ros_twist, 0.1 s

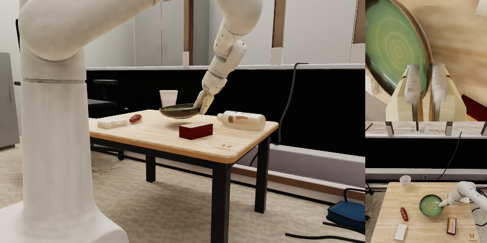R 536 -146 76, -1 50 -87, 0 -87 -50, 21. Camera -415 -649 225, 84 51 -18, 52 -85 0

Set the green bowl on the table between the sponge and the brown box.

twist: {linear: {x: -0.117, y: 0.054, z: 0.006}, angular: {x: 0.01, y: -0.01, z: 0.38}}
gripper: {position: 0.000}
